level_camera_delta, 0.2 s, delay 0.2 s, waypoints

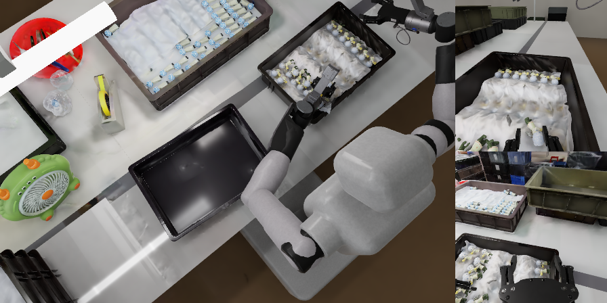R 484 1120 816, -72 42 55, 60 -1 80, 70. L 381 1324 640, 51 50 70, 81 1 -59, 41. Camera 1387, 0 96 26, 100 0 0

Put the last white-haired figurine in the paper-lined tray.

R500501500500500500500 L500498500499500500502
